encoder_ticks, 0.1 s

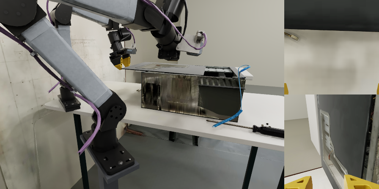R joints -3 54 41 -12 -32 76, 314 -161 261, 80 48 -36, -31 -19 -93, 25. L joints 6 89 74 -67 19 59, 303 210 164, 17 -31 -94, -82 -57 4, 78. Camera -134 -599 289, 54 78 -30, 82 -57 0
2010,2660,2516,1907,1686,2915,25,2117,3057,2888,1286,2266,2723,78

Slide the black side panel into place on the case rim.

2010,2660,2516,1907,1686,2915,26,2110,3083,2915,1305,2265,2727,85
